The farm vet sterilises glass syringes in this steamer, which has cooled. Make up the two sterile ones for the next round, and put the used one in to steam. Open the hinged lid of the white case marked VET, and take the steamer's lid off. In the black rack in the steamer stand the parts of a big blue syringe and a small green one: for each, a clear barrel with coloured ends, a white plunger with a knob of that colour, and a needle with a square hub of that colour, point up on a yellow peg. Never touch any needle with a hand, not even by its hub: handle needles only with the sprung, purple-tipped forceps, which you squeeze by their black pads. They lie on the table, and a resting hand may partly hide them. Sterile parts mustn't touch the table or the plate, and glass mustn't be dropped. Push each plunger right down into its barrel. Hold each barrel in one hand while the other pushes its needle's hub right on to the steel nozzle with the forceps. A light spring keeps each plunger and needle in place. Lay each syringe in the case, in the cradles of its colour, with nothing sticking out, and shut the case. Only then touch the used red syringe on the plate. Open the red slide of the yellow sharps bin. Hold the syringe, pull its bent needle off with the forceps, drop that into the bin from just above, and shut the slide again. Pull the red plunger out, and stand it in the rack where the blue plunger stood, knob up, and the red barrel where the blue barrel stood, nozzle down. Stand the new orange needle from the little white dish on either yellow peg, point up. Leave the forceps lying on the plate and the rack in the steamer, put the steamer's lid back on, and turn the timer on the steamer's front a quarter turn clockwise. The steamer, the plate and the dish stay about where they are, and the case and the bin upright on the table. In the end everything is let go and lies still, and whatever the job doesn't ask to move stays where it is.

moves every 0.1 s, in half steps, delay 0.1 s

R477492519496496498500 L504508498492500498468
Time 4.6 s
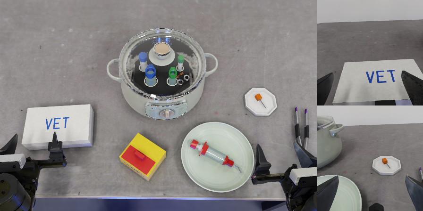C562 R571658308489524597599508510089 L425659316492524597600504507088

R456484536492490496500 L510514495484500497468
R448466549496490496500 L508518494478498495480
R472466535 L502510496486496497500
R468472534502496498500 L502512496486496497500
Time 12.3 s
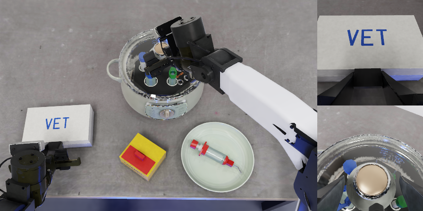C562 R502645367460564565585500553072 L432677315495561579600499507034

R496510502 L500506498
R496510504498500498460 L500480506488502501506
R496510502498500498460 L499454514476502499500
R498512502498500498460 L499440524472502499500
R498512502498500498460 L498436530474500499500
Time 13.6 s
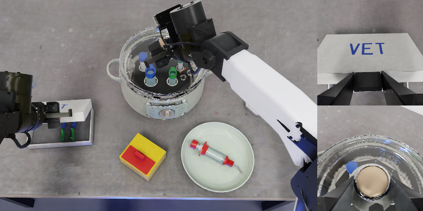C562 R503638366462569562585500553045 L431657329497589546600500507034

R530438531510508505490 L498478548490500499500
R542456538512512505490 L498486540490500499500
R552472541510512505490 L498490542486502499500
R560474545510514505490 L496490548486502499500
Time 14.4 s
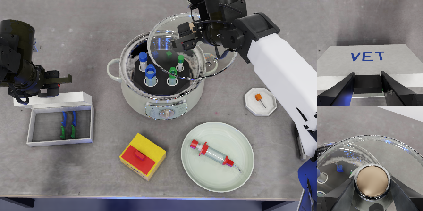C562 R524634375472570565592500539045 L430652344497596527600501507034

R544468540514510505490 L498506532488502497500
R544472542514510503490 L499512526488502497500
R546472546514512503490 L500514530486500499500
R555472551514512505490 L498518536484500499500
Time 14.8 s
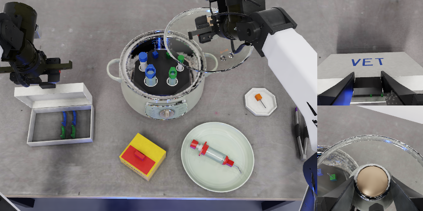C562 R534634380477570568595500532045 L429652351498598519600501507034

R544468544514510505490 L499516524486502499500
R544468544514512503490 L501516514490502497500
R548468546514512503490 L501518510490500497500
R559472549512514503490 L501518514490500497500
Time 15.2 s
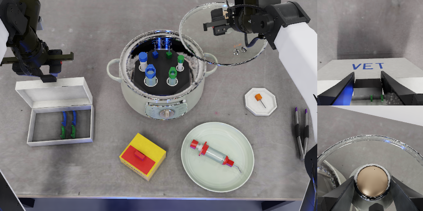C562 R545634386483569570597500524045 L429653355498599514600501507034

R548474540512510503490 L501518510492500498500
R548474540512512501490 L500518508492500498500
R552472545512512501490 L501520510490500497500
R561474551514514503490 L501520512490500497500
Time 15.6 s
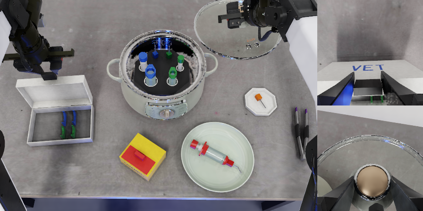C562 R555634390489570571599499516045 L429654357498599511600501507034

R548476540512510501490 L502518506492500498500
R546488538512510501490 L502516500494500498500
R546500542512510501490 L502516498494500498500
R536498540514508503490 L502516498494500498500
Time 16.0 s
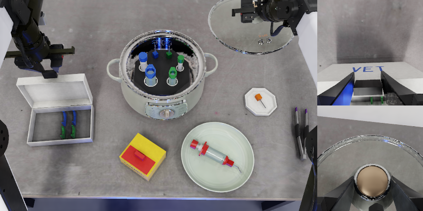C562 R565637395494570571600499509045 L429654358498600509600501507034

R528514535514508501490 L502516498494500498500
R518528531516506501490 L502516498
R511530527516504501490 L502516498
R503530526516502501490 L502516496
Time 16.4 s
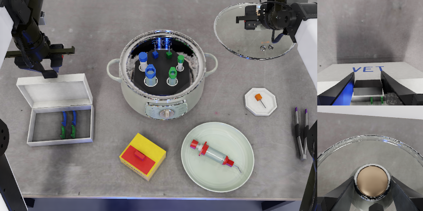C562 R571648397497571570600499505045 L429654358498600509600501507034

R501528528518500501490 L502516496
R501534526518500501490 L502514496
R501516526518500501490 L502514496
R499518526516500501490 L502514496496500498522
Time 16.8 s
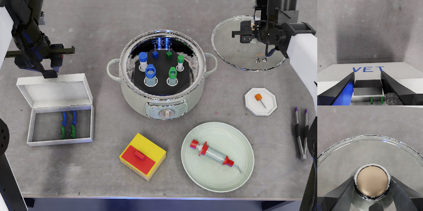C562 R571662397498571570600499504045 L429654359498600509600501507034

R499526528518500501490 L502514496496500498522
R499536526516500501490 L502512498496500498514
R499526524514500501490 L502508498
R499512524516500501490 L502506498
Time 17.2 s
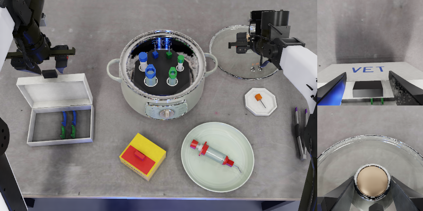C562 R571672397498571571600499504045 L429656358498600508600501507055

R499500528518500501490 L502504498
R499490528518500501490 L502504498
R499488524514500501490 L502494498
R501490522512500501490 L502486496
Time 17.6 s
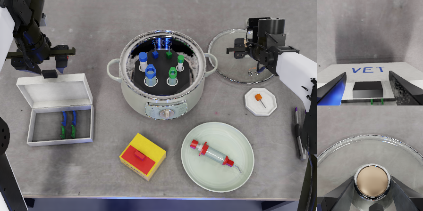C562 R571676398497569572600499505045 L429655359498600508600501507055

R501494520510500501490 L502484494
R501496518510500501490 L502488494
R501498514508500502490 L502490494
R501500514508500502490 L502492494
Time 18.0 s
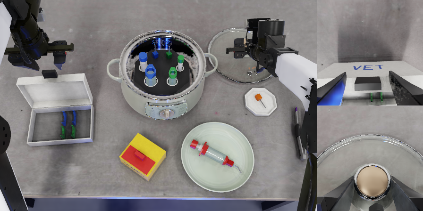C562 R571677399497567574600499505045 L429651359498600508600501507055

R499502512506500502490 L502490494
R499504512506502502490 L502492494
R501502510 L502498494
R501500510 L502504496
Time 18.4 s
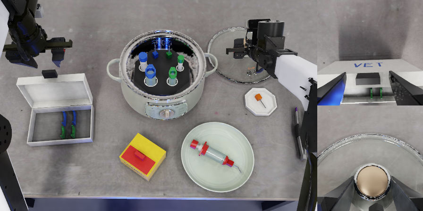C562 R571677399497566575600500504045 L429649359498600508600501507055

R498498508504500500521 L502506496
R498500508504500500521 L502506496
R498500508504500500518 L502506496
R498504504 L502506496
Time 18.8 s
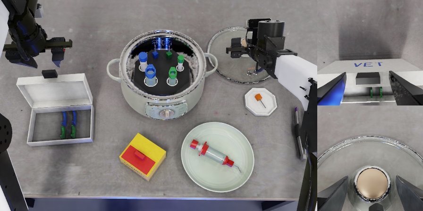C562 R571676400497565576600500504065 L429649358498600508600501506055

R498506504 L502506496
R498506504 L502506496
R500508502 L502506496
R500508500 L502504498
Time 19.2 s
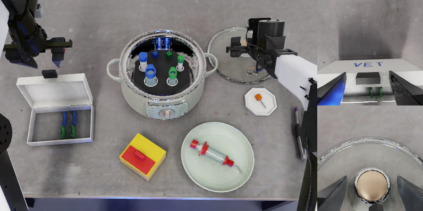C562 R571676400497564576600500504066 L429649358498600508600501506055

R500510500
R498510500
R498510500
R500510500
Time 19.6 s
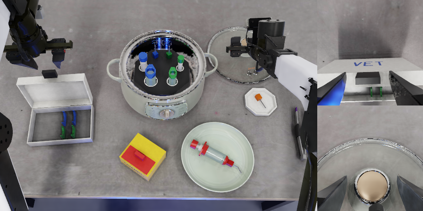C562 R571676400497564576600500504066 L429649358498600507600501507055

R500510500
R500510500
R500510500
R500508500
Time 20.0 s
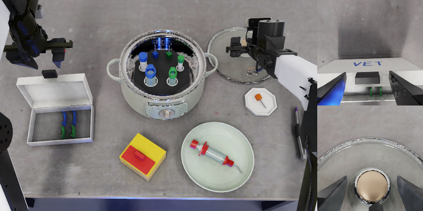C562 R571677400497565576600500504066 L429649358499600507600501507055

hold
hold
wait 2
R501480482 L526486505512502499500
R500458464 L553472509522504499500
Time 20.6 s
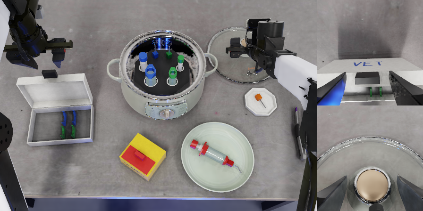C562 R571677400497565576600500504066 L429649358499600507600501507055

R502440456 L567460517530504500500
R515460447504502500500 L567468519532502500485
R527494435502506500500 L567480519530502500485
R533508432502508500500 L569482522530502500491
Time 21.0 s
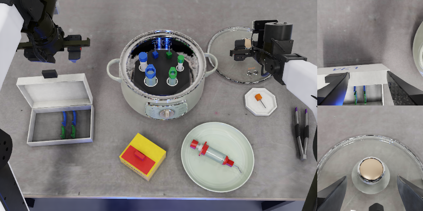C562 R572671390497565576600500504066 L443644360501597523600499503046

R537498438506508500484 L569484524532502502500
R535492440508506500484 L569488522534500502500
R535494438506506500491 L571488522534500500500
R533496436506506500500 L571490524534500500500
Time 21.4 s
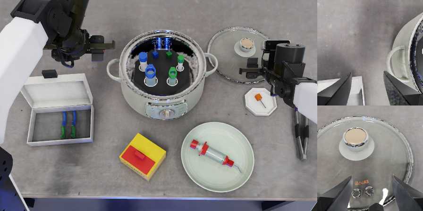C562 R579673377501564577600499499051 L457643362502592540600499499041

R533496436508506500500 L571492524534500500500
R533496438508506500500 L569494524534500500500
R533496438506506500500 L569494524534500500500
R531496438506506502500 L569496524536500500500
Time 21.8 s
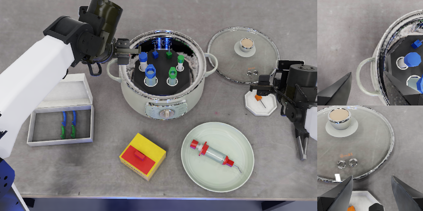C562 R586675363506563578600499493050 L472644365503583556600499496041

R529498436506504502500 L571496524536500498500
R529498436506504500500 L563504525532500498500
R531498436508504500500 L557514525530500498500
R531498436508504500500 L551522523526500501500
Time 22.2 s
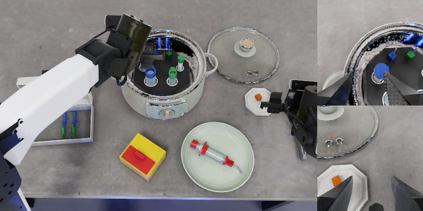C562 R592676350509561579599500489050 L486646368505571570600499494041

R529498436506504500500 L531508518518498499500
R527498441506504500500 L509494512512498499500
R523498447506504500500 L496490508508496500500
R518498461 L496492504
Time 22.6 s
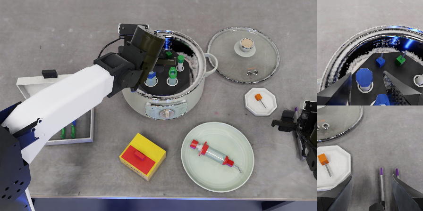C562 R599678336513559580599500483050 L491649370505566575600499493041

R513500471 L496490504
R509504476504500500500 L496492504
R507504480 L496492504
R507502484 L496492504
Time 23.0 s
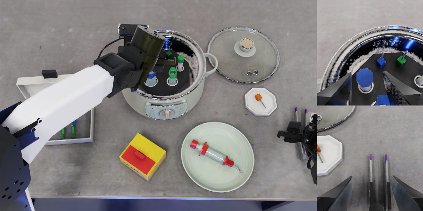C562 R601679331514559580598500482050 L491649370505565575600499494041

R505500488 L496492504
R503498488504500498500 L496492504
R503498488 L498494502
R503500488 L498496500
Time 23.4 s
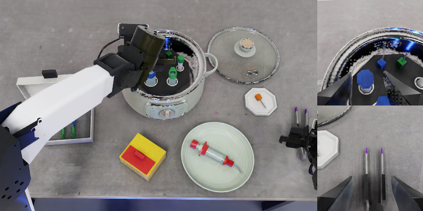C562 R603681328515558580598500481050 L491649370505564576600499494041

R503500490
R502496496
R498494500
R498494500
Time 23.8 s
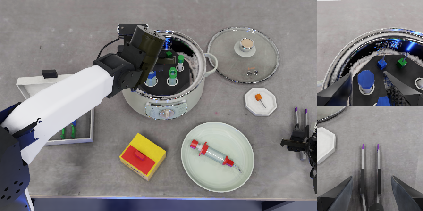C562 R603681326516558580598499481050 L491649370505564577600499495041

R498494500
R498494500
R498494500
R496494500
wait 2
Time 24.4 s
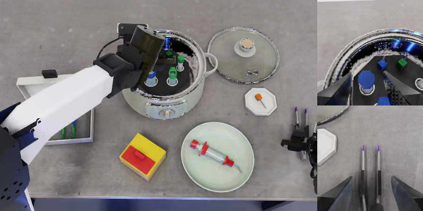C562 R603680327516557581598499481050 L491648370504564577600499495041

hold
R498510500506500500500 L498518504498496500500
R498518500512500499500 L497536510498492500500
R500518504518500497500 L497538510498492500500
R502510508522500495500 L496530506
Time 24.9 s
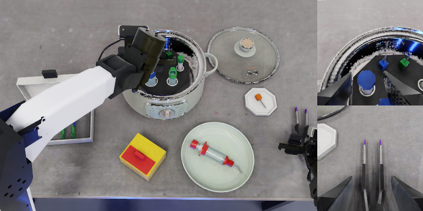C562 R602685326515554583598500482050 L490653371502565576600500497041

R504502508516502497500 L496512506
R504494508510502497500 L498506504
R502500504 L498506504
R502510500 L498506502
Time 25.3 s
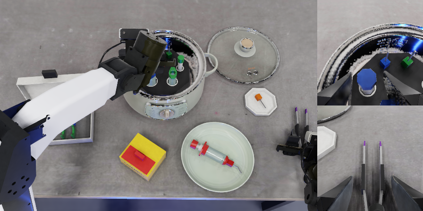C562 R603686327516548586598499482050 L490654371502564577600500498041

R502506500 L498506502500498500470
L498504502500500500470
L498506502500500500482
L498506500498500500489
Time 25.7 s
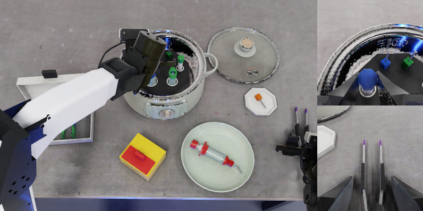C562 R603687327516547586598499482050 L490654372502564577600500498023

R502502498 L498506500498500500489
L498506500498500500489
L498486500
L498468500
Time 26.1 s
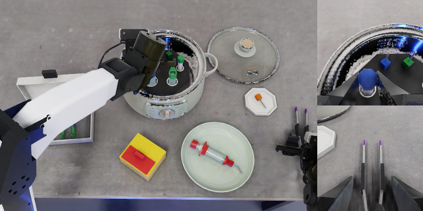C562 R603687327516547586598499482050 L490654372502564577600500498023

R500502498500500500477 L498448500
R500502498500500500477 L500440500
R500502498500500500487 L498434498
L498428496
